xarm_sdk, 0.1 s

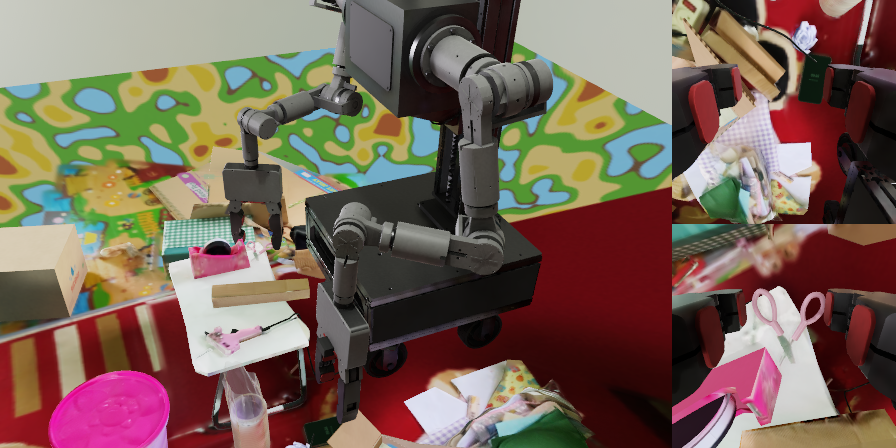R 402 -326 228, 0 0 -100, -89 45 0, 106. L 410 396 270, 6 0 -100, -1 -100 0, 106. Base. Camera 766 1311 1435, -30 -77 -56, -93 36 0
right.set_servo_cartesian([402.0, -326.2, 228.2, 179.9, -0.3, -116.7])
right.set_gripper_position(850)
left.set_servo_cartesian([409.9, 395.7, 270.2, 179.8, -3.7, -0.7])
left.set_gripper_position(850)
base.move(0.0, 0.0, 0.0)

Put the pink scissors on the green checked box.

right.set_servo_cartesian([397.2, -325.7, 225.6, 179.7, -0.4, -116.0])
left.set_servo_cartesian([409.8, 395.6, 270.1, 179.7, -3.7, -0.8])
base.move(-0.1, 0.0, 0.0)
